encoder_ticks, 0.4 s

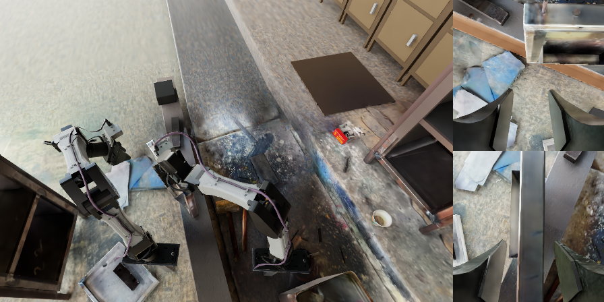R joints 62 107 86 -18 16 11, 276 185 552, 60 54 -59, 67 -74 1, 57. L joints 40 108 95 -75 55 87, 349 391 558, 54 -61 -58, -74 -67 1, 42. Camera -157 -48 1362, 56 2 -83, 5 -100 0
2753,3263,3032,1845,2231,2179,57,2506,3274,3127,1193,2669,3035,42

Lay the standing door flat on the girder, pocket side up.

2744,3300,3062,1854,2226,2175,59,2506,3274,3127,1193,2669,3035,42
